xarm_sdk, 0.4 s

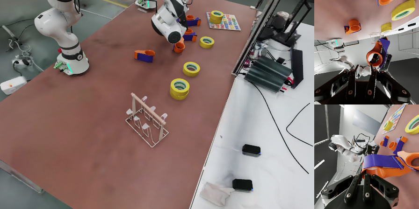R 431 -45 287, -44 88 -19, 42 2 -91, 10. L 399 52 259, 2 -100 1, 98 2 19, 43. Camera 851 -1134 873, -22 55 -80, 89 45 6
right.set_servo_cartesian([430.9, -45.3, 287.0, -101.5, -22.0, 30.9])
right.set_gripper_position(97)
left.set_servo_cartesian([399.2, 51.6, 259.1, 86.7, 79.2, -2.0])
left.set_gripper_position(405)

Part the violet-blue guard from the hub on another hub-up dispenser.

right.set_gripper_position(4)
left.set_servo_cartesian([406.6, 46.3, 250.8, 90.7, 80.0, 2.8])
left.set_gripper_position(404)
